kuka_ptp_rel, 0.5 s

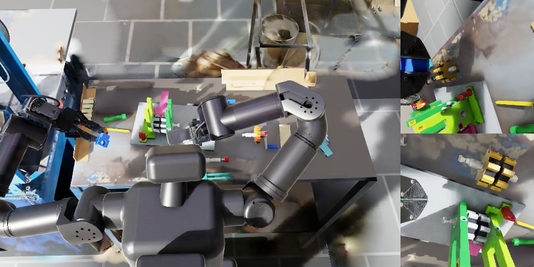R joints 47 -143 -67 -141 -85 58 -6, 376 -40 127, 45 26 -85, 84 19 50, 0. L joints -165 101 -150 -113 -144 2 90, 338 289 192, -6 -71 -70, 91 -32 25, 19. Camera -323 -65 1276, 52 -1 -85, -2 -100 0

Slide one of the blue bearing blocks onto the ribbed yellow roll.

R: PTP_REL {A1 1.12, A2 1.58, A3 -4.37, A4 7.93, A5 -18.75, A6 -3.68, A7 -2.22}
R: GRIP(29.9)
L: PTP_REL {A1 18.03, A2 18.33, A3 20.71, A4 -21.65, A5 4.37, A6 -12.67, A7 -14.59}
L: GRIP(3.9)
